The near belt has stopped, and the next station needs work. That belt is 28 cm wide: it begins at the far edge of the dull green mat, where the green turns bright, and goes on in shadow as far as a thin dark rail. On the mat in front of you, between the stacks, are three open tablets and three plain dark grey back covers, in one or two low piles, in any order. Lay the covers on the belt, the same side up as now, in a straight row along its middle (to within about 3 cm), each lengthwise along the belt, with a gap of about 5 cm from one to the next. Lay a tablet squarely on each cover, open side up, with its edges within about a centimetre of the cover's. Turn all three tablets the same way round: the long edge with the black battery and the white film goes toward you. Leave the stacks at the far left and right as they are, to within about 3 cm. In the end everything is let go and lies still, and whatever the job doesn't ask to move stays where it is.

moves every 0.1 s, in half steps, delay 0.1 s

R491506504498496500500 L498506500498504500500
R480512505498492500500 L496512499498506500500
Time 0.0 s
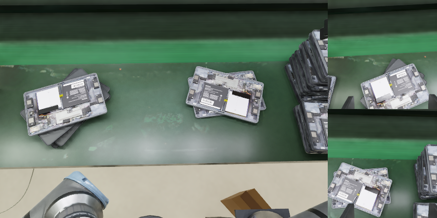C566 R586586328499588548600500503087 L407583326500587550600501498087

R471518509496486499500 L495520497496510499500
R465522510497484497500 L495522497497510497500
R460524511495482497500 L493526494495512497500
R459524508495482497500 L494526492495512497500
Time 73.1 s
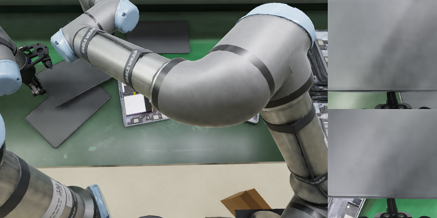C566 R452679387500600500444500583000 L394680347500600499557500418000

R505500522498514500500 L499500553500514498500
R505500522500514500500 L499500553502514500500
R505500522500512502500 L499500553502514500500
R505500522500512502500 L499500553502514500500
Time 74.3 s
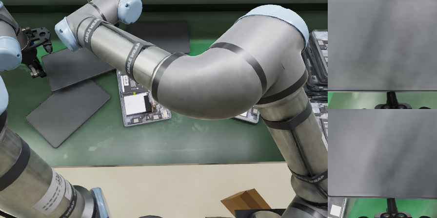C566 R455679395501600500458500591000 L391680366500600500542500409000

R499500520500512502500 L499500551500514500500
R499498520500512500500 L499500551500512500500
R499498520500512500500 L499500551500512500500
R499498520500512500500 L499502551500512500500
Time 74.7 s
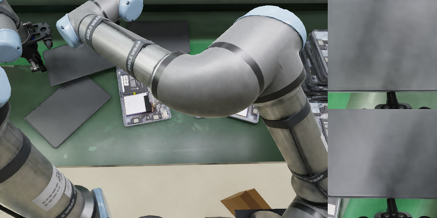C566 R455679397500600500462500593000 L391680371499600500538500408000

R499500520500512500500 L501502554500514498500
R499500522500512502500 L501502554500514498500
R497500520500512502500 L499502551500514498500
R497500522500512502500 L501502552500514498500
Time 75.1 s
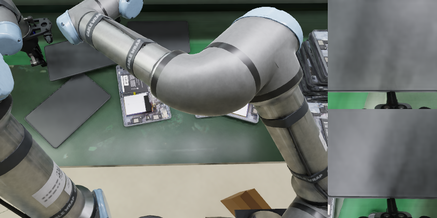C566 R456678400501600500467500594000 L390680377499600500533500406000

R497498520500512502500 L499500551500514498500
R497498520500512500500 L501500552500512498500
R495498519500512500500 L501500552500512498500
R495500519500512500500 L501502552500512498500
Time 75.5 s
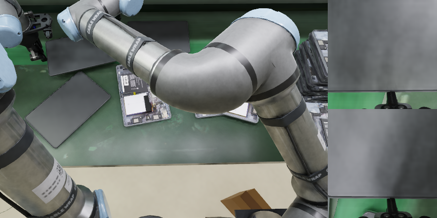C566 R456678403500600500473500596000 L389680383499600500528500404000

R495500521500512500500 L501502552500512498500
R495500521500512502500 L501502552500514498500
R495500521500512502500 L501502552500514498500
R495498519500512502500 L501502552500514498500
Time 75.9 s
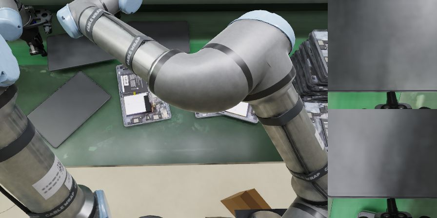C566 R456678405501600500478500597000 L388680389499600500523500403000

R493498519500512502500 L501502552500514498500
R493498519500512500500 L501502552500514500500
R493500519500512500500 L501502552500512500500
R493500521500512500500 L501502552500512500500
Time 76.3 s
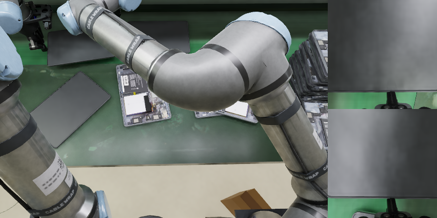C566 R455678407500600500483500599000 L387680395499600500518500402000

R491500520500512500500 L501502552498512500500
R491498520500512502500 L501502552499512498500
R491500520500512502500 L501504552499514498500
R491500520500512502500 L502504550500514498500
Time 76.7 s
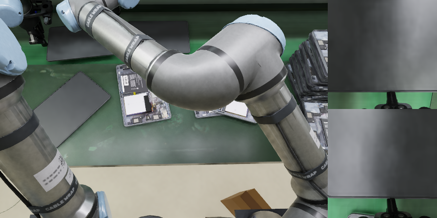C566 R455678410501600500488500599000 L386680401499600500513500401000

R491500518500510502500 L502504548500512498500
R492500515500508500500 L505504538500510498500
R493504513500508500500 L506508534500508498500
R493506511500506500500 L504510532500508498500
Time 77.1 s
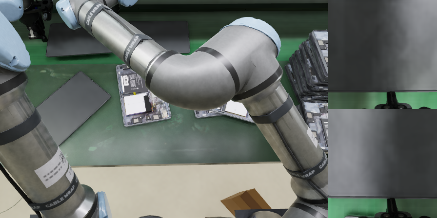C566 R454678412500600500492500600000 L385680406499600500509500400000

R493510511500506500500 L507512531500508498500
R493510511500506502500 L505514528500508498500
R493510511 L506514526500508498500
R494508509 L507512522499506498500
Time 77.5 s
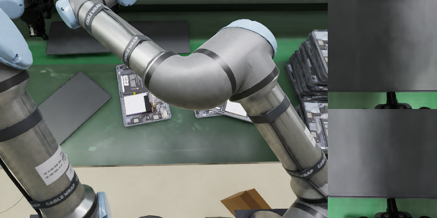C566 R454680413501600500495500600000 L384681409499600500506500400000

R494508509500504502500 L507510520
R494508507 L508510518498504500500
R494506507500504500500 L508510518
R494506507 L508510516500504500500
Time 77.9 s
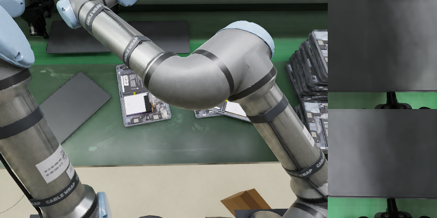C566 R454681414500600500496500600000 L384682411500600500504500400000

R493506504500504500500 L509510515
R495506505 L509508515500504498500
R495504505 L509508513
R495504503 L510508511
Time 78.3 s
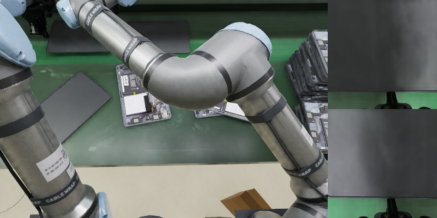C566 R453681415501600500498501600000 L384683413499600500503500400000

R495506503 L511508507
R496506501 L511510505
R496508501 L510510502
R496508501 L510512502
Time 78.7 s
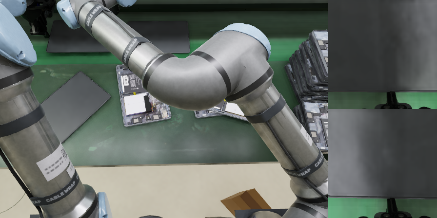C566 R453682415501600499498501600000 L384684413499600500503500400000

R496508501 L510512502
R496510501 L510512502
R496510501 L510514500
R496510501 L510514500
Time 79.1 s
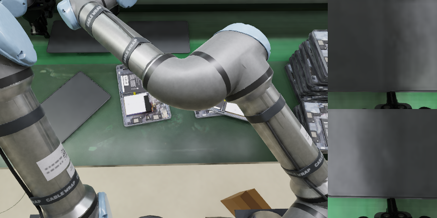C566 R453683415501600500498500600000 L383684414499600500503500400000

R496510499 L510514500
R496510499 L510514500
R496508499 L510512500
R496506499 L510510500
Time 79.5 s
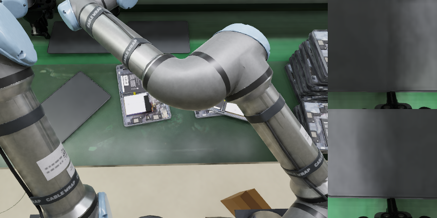C566 R453684415501600500498500600000 L383685413499600500503500400000

R496504501 L510508500
R496502501 L510506500
R496502501 L510506500
R496502501 L510506500
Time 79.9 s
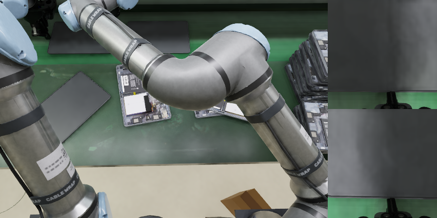C566 R453684415501600499498501600000 L384686413499600500503500400000

R496500501 L510506500
R496500501 L510506500
R496498501 L510506500
R496498501 L510504500
R496498501 L510504500
R496498501 L510504500
R496498501 L510504500
R496500501 L510504500
R508498502 L500502502
R517496504 L487498501
R517484504 L487486501
R516470504 L487474501
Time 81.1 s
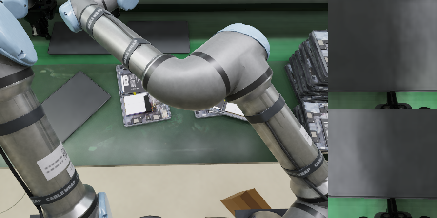C566 R454685415501600499498501600000 L384686413500600500502500400000

R513458505 L489464501
R510454502 L496456501
R507458498 L498456491
R504462493502496500500 L499464479500496500500
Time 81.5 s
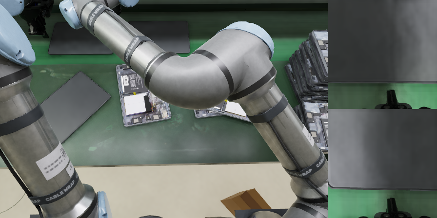C566 R455681415501600499498501600000 L382682413500600500502500400000

R502470490 L501472471
R501480486500492500500 L501482461500492500500
R500486484500490500500 L501488457500490500500
R499490481500490500500 L501492457500490500500
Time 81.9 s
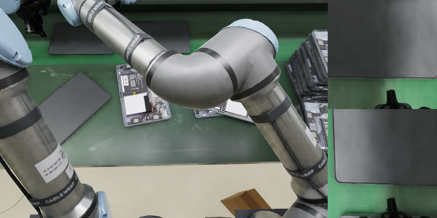C566 R455678413500600500496501600000 L382679409500600500504500400000

R499492479500488500500 L501496455500488500500
R499494479500488500500 L501496453500490500500
R499496479502488500500 L501498453502488500500
R499496479502490500500 L502498451502490500500
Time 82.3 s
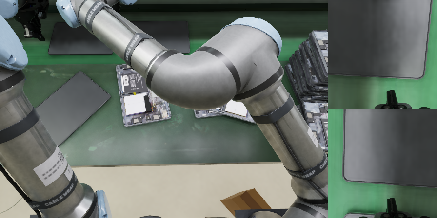C566 R455677411501600499491501600000 L382679404500600499509499400000

R497496479502490500500 L500498451502488500500
R499496479500490500500 L502498451500490500500
R497496479500490500500 L502498451500490500500
R497496479500488500500 L502498451500490500500
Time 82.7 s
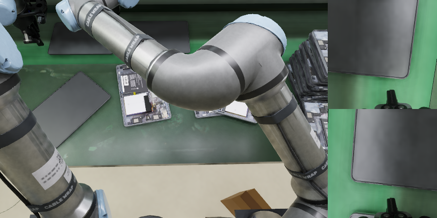C566 R455678408500600500487500599000 L382679399500600500513500401000

R497496481500488500500 L501498453500488500500
R497496481500488500500 L501498453500488500500
R497496479500488500500 L502498451500488500500
R497496479500490500500 L502498451500488500500
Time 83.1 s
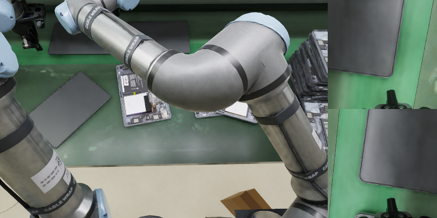C566 R454678406501600499482501598000 L382679392500600500518500402000

R497496479500490502500 L502498451500490500500
R497496479501490502500 L502498451500490500500
R497496479501490502500 L503498453500490500500
R495496478502488500500 L504498451500490500500
